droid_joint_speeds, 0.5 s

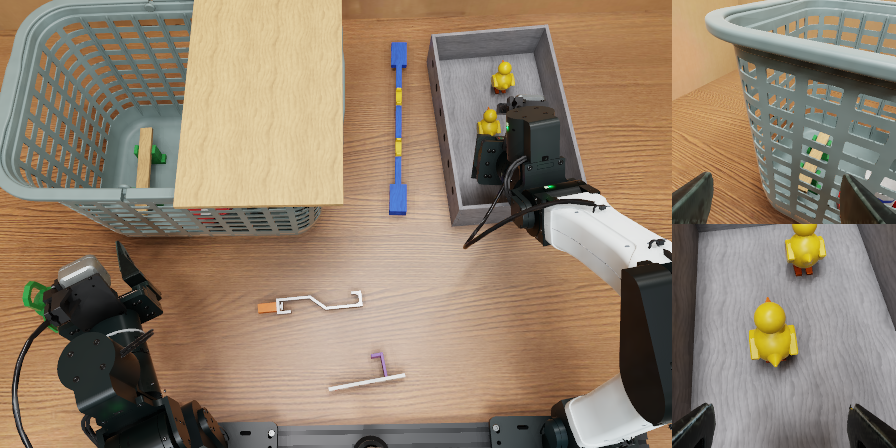R joints 10 98 50 4 9 10, 435 -204 91, 72 -4 -70, -7 -100 -2, 63. L joints 25 12 14 -12 0 0, 222 351 226, 89 41 -18, 42 -91 2, 60. Camera 21 35 895, 34 3 -94, -2 -100 -4

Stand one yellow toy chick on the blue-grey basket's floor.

[-0.01, 0.11, 0.03, 0.05, 0.00, -0.02, 0.32, 0.00, 0.00, 0.00, 0.00, 0.00, 0.00, 0.37]
